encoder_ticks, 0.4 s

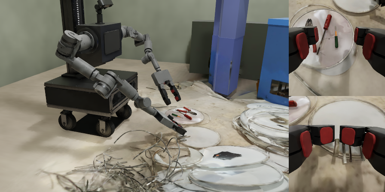R joints 148 -97 -48 25 -95 -10 29, 625 41 47, 59 53 -61, 65 -76 -3, 2. L joints -93 -19 162 -123 22 36 -76, 467 360 146, 55 -28 -79, -49 -87 -3, 106. Camera 941 -1677 952, -32 88 -34, 94 34 0
3732,941,1500,2336,963,1931,2374,2,989,1830,3896,644,2298,2455,1182,106

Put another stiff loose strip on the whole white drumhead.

3756,882,1298,2252,855,1894,2691,0,970,1825,3929,643,2329,2469,1156,106
